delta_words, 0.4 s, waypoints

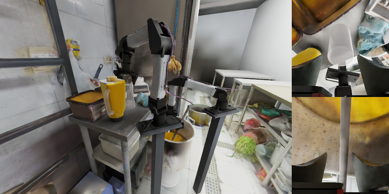R 327 628 829, 37 92 10, -56 13 82, 62. L -123 175 684, -17 95 24, 80 -1 60, 86. Camera 929, 0 36 93, 100 0 0

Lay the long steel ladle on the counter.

R left 4 down 34 away 6 tipaway 1 cw 1 tipleft 1 close 1 L right 60 up 39 away 6 tipaway 6 cw 1 tipleft 7 open 1
